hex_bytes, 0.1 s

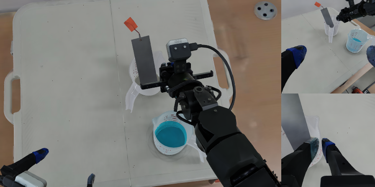R 61 834 403, -26 63 73, 96 11 24, 4. L -130 687 138, 47 28 84, 88 -6 -47, 93. Camera 913, 0 93 37, 100 0 0

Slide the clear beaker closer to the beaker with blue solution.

7ED7F27E27E2800825FFF800800800800800800000
